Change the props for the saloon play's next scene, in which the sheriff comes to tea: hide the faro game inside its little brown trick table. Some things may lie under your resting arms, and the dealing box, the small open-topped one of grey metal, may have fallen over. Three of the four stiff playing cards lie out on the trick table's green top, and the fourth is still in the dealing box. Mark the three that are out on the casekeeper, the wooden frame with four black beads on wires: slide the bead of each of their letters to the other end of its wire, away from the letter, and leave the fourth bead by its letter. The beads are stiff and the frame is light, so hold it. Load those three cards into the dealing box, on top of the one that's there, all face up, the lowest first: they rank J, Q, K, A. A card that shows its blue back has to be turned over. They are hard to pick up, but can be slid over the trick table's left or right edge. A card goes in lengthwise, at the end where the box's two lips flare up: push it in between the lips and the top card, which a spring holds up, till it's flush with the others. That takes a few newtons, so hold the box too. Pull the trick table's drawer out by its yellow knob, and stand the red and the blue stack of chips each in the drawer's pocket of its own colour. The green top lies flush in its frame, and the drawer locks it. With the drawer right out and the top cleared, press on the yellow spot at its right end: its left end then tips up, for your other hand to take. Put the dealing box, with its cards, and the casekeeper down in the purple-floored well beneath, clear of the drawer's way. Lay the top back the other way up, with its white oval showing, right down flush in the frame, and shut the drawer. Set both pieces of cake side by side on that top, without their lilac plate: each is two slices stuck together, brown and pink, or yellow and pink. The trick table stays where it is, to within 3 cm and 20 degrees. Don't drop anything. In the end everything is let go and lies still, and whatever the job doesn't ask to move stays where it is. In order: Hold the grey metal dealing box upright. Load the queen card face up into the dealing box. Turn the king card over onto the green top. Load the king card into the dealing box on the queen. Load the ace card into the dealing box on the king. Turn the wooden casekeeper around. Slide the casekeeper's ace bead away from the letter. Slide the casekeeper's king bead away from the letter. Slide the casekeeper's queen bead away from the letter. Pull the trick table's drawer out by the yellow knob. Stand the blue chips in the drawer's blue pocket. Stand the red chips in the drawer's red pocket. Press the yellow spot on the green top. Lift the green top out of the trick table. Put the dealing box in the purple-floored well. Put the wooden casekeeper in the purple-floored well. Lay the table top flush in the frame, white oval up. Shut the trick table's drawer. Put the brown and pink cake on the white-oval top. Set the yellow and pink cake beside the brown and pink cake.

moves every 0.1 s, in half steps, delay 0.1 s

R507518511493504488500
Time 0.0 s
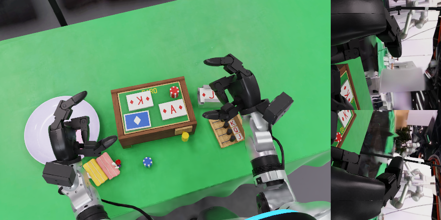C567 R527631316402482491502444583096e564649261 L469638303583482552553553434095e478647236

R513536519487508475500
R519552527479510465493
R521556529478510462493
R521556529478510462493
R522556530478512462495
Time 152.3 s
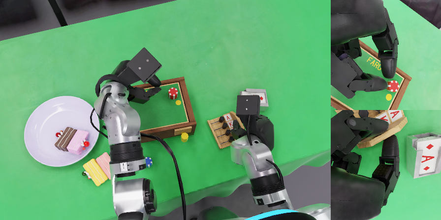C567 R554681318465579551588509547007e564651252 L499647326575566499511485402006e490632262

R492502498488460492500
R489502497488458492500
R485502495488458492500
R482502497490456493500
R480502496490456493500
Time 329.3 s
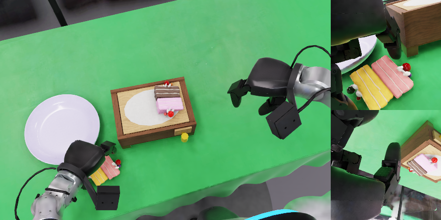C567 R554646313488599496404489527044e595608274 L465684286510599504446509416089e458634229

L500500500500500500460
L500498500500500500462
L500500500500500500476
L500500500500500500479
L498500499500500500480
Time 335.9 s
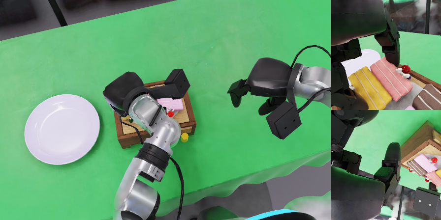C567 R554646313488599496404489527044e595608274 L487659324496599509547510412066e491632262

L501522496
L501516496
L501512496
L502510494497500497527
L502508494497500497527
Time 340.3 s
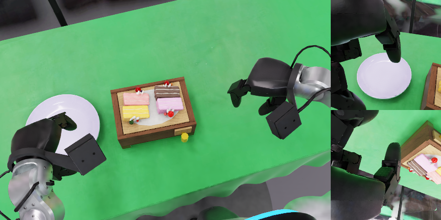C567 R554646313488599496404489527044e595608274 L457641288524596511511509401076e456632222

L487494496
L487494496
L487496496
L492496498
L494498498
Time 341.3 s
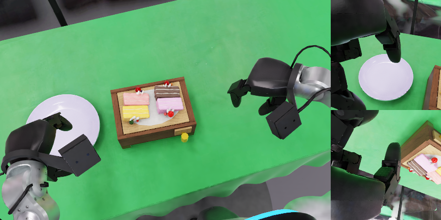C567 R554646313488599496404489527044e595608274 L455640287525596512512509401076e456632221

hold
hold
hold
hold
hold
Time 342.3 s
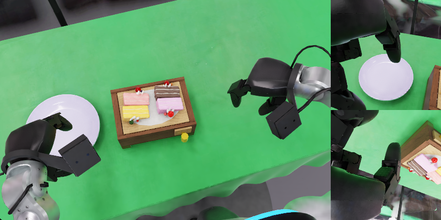C567 R554646313488599496404489527044e595608274 L455640287525596512512509401076e455632221

done
